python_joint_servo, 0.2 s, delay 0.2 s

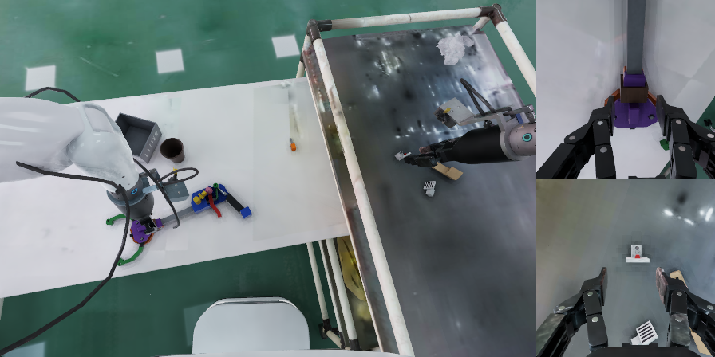R joints 84 -25 -60 63 -90 -62 50, 416 -439 178, 29 16 -94, 49 -87 1, 50. L joints -92 61 103 -81 113 70 -85, 259 286 63, -11 16 -98, -90 -43 3, 42. Camera 138 0 809, 32 -6 -95, -2 -100 5
right.servo_j([1.465, -0.439, -1.043, 1.092, -1.575, -1.081, 0.880])
right.gripper.move(0.050)
left.servo_j([-1.611, 1.058, 1.798, -1.411, 1.974, 1.216, -1.482])
left.gripper.move(0.042)

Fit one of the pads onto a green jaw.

right.servo_j([1.464, -0.462, -1.034, 1.010, -1.548, -1.080, 0.821])
left.gripper.move(0.043)
